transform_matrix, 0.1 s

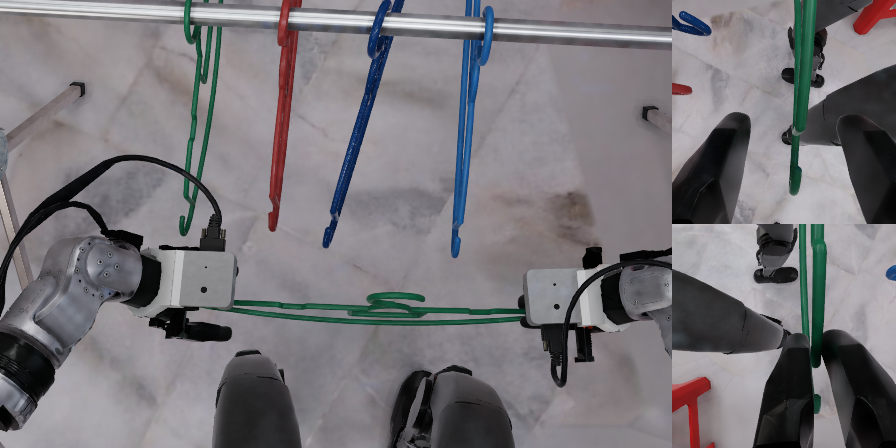R 208 -166 737, -5 60 -80, 100 9 1, 5. L 203 142 753, -5 -61 -79, -100 3 3, 49. Camera 92 26 1706, 20 1 -98, 5 -100 0
right matrix: -0.077 0.996 -0.047 0.208 0.792 0.090 0.603 -0.166 0.605 0.009 -0.796 0.737; gripper: 0.005
left matrix: -0.007 -0.999 -0.046 0.203 -0.795 0.033 -0.605 0.142 0.606 0.032 -0.795 0.753; gripper: 0.049

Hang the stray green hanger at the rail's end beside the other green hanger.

right gripper: 0.000
left matrix: -0.009 -0.999 -0.049 0.201 -0.799 0.036 -0.600 0.137 0.601 0.034 -0.799 0.748
